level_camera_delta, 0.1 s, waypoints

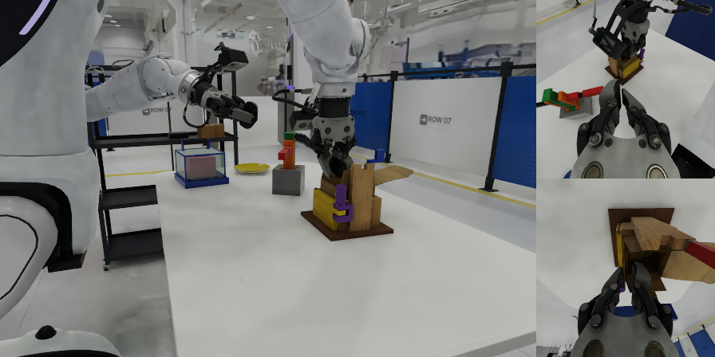R 129 155 673, 4 100 6, 96 -5 28, 15. L -37 56 785, 81 37 -45, -48 -2 -88, 0. Camera 267, 0 24 97, 100 0 0

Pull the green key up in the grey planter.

R500481502501498500501 L501499500500500500501
